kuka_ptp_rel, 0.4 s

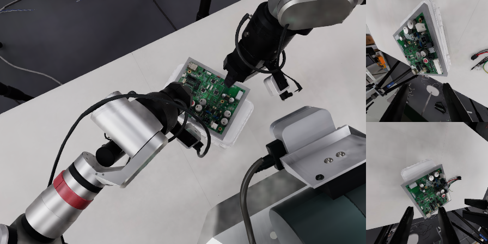R joints -73 -70 70 -110 85 -59 -46, 301 -122 253, -14 37 -92, -14 91 39, 46. L joints -48 47 -48 -123 -136 -67 7, 320 35 242, 26 -45 -86, -13 86 -49, 64. Camera 146 102 933, 17 -9 -98, -46 -89 0

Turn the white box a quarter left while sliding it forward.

R: PTP_REL {A1 -0.49, A2 -2.80, A3 1.32, A4 -8.69, A5 6.81, A6 1.09, A7 15.86}
R: GRIP(47.1)
L: PTP_REL {A1 -2.83, A2 1.74, A3 -0.79, A4 2.42, A5 3.49, A6 1.76, A7 7.93}
L: GRIP(63.2)
